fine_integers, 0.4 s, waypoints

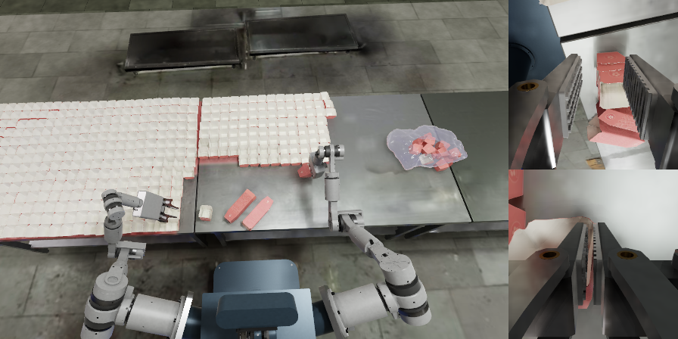R 560 -312 68, 16 -12 -98, -97 -20 -13, 3. L 358 343 170, 8 -36 -93, 98 -16 15, 29. Camera 27 0 1256, 43 -1 -90, -4 -100 -1
55976,-31248,6822,-24040,19896,-3155,347,35796,34323,16999,21514,17805,-2381,2882

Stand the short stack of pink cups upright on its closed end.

55477,-31316,7624,-26024,18313,-6966,139,35802,34317,17002,21512,17804,-2381,3016
